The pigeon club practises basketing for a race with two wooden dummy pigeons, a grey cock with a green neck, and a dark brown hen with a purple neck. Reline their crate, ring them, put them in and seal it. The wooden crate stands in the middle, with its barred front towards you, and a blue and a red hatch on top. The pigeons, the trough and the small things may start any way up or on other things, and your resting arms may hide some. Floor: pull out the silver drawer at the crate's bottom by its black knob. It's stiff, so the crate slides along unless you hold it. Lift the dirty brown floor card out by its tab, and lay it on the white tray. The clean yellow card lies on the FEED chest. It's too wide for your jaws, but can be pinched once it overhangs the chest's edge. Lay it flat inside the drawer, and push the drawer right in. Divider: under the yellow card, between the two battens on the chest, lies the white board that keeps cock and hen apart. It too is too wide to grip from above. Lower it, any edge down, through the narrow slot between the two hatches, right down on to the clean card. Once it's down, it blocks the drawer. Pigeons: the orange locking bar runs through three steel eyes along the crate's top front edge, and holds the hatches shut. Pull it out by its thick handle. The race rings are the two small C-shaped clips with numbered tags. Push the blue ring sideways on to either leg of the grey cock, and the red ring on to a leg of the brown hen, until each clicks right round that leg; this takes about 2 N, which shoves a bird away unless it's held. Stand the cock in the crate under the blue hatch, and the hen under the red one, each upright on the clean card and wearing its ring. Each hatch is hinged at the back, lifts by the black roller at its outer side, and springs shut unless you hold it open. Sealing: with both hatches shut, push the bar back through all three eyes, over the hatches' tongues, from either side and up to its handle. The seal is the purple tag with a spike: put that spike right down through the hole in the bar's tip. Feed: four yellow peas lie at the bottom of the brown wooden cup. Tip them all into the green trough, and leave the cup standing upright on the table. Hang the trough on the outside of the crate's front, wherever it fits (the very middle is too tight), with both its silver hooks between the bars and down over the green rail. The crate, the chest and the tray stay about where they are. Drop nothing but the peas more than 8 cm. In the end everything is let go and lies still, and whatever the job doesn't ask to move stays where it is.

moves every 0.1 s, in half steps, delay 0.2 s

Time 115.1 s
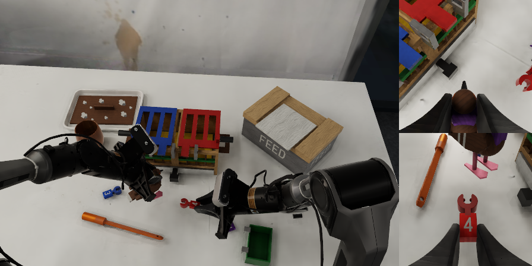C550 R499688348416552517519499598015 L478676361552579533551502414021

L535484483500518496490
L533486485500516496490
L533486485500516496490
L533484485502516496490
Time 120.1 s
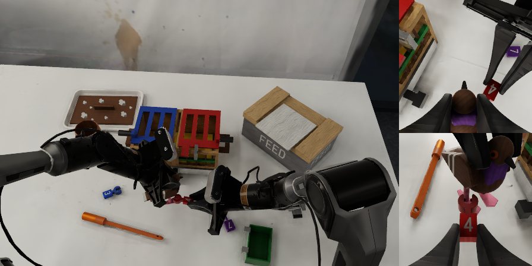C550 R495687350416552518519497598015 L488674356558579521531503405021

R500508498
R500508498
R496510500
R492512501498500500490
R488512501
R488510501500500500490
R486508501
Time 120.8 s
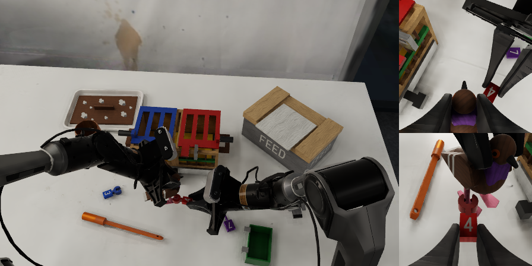C550 R494687350416551518520497598015 L488674356558578521531503405021

R486508503
R486508503
R486506503
R484506503
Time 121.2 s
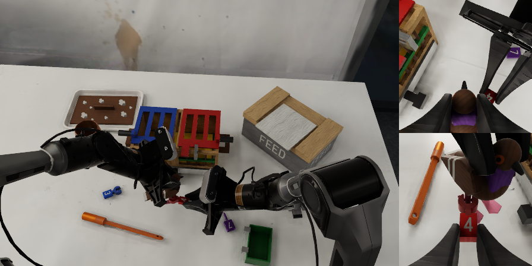C550 R492688351416551519520497598015 L488674356558578521531503405021

R486506503
R492508503
R494506500
R494506500
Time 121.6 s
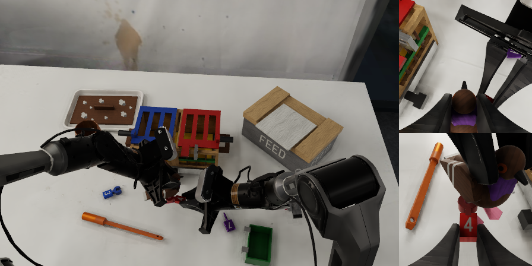C550 R490688351417552519520496598015 L488674357558578521530503405021

R494506500
R494504500
R496504500
R496504500
R496504500
R496504500
R496504500
R496502500
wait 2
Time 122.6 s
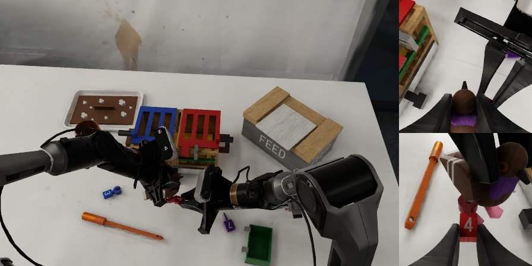C550 R490688351417552519520496598015 L488674357558578521531503405021

hold
R498500498500500500521
R498500498500500500521
R498500498500500500515
R502502498
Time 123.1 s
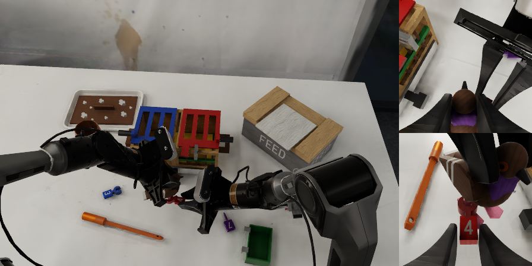C550 R489688351416552519519496598033 L489674356559578521531502405021

R504504498 L496502502
R506504498 L496502502
R506504498 L496502502
R526504494 L496502502
R543504489
R560498499508498497500
R569492509518496497500
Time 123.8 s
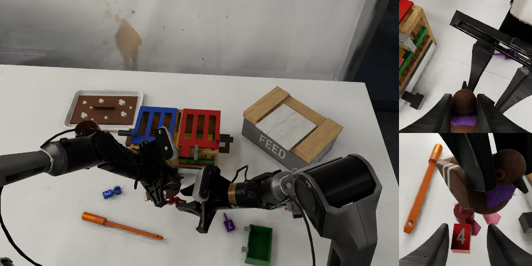C550 R490688352416551519521497598034 L489674356559578521531502405021

R566480527530492494500
R563474539537492491500
R542480527528492494500
R541472533530492494500
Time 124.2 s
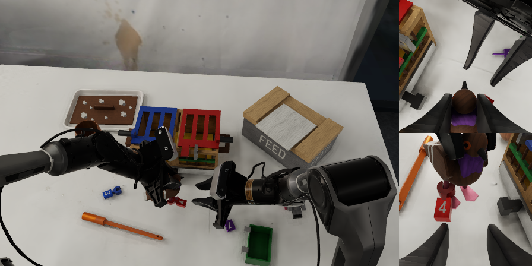C550 R500686357417551524519485597034 L489674356559578521530502405021

R543466539534492493500
R537470531530494494500
R541464535534492493500
R547458542538492493500
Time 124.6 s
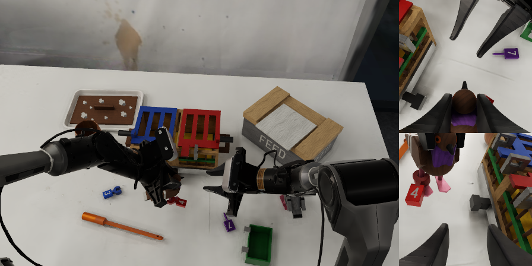C550 R506682364418549530516469594034 L489674356559578521530502405021

R554452552541492491500
R556452554543492491500
R541466535531494492500
R539476531529494492500
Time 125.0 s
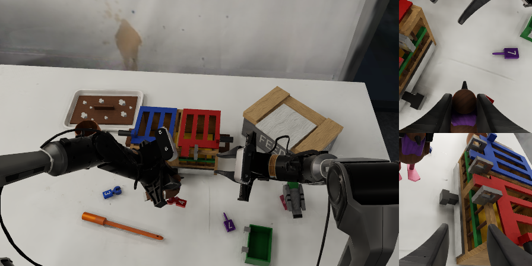C550 R513675373419544538512449585034 L489674356559578521530502405021

R539486531528494494500
R539490531528494494500
R536502525522494494500
R530512520518496495500
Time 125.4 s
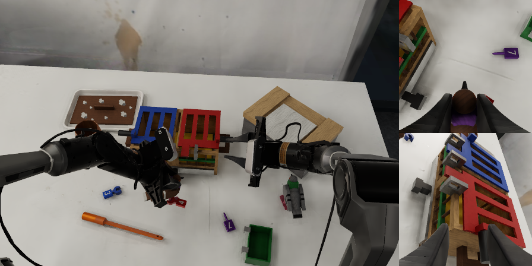C550 R519670380419540543508435576034 L489674356559578521530502405021

R525516514514496495500
R521514510512498495500
R519510511510498497500
R519508511510500499500
